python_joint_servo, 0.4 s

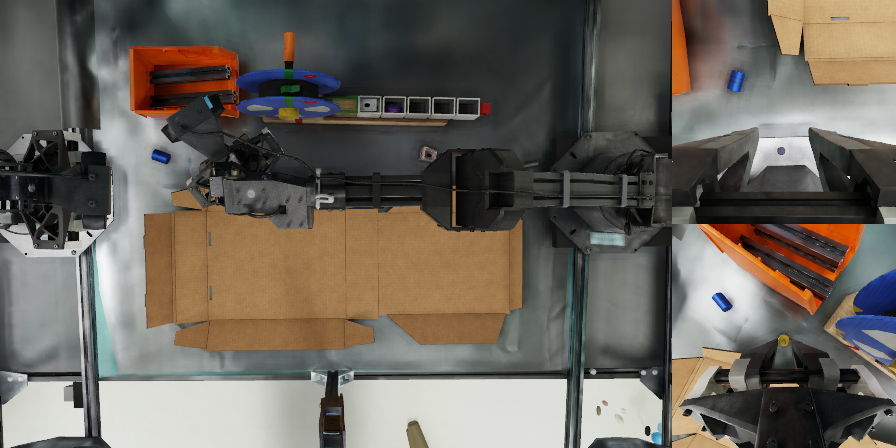R joints 0 62 -60 -19 76 59, 61 165 29, 32 20 -93, 55 -83 1, 21. L joints 0 -57 60 0 73 0, 1 340 143, 0 -22 -97, -100 2 0, 37. Camera -22 5 864, -3 -1 -100, 0 -100 1
right.servo_j([-0.002, 1.089, -1.039, -0.329, 1.328, 1.034])
right.gripper.move(0.021)
left.servo_j([-0.003, -0.988, 1.056, 0.008, 1.277, -0.001])
left.gripper.move(0.037)

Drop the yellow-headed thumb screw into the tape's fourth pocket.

right.servo_j([-0.005, 1.088, -1.035, -0.330, 1.318, 1.035])
right.gripper.move(0.017)
left.gripper.move(0.035)
